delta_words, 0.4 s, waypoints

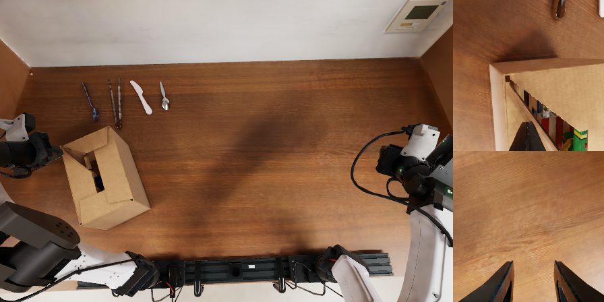R 426 587 228, 20 71 67, 96 1 -29, 30. L -447 608 233, 18 91 37, 87 -32 38, 0. Camera 793, 0 93 36, 100 0 0

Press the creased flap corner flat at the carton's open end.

R left 1 tipaway 0 close 1 L right 24 down 7 away 19 tipnear 7 ccw 1 tipleft 12
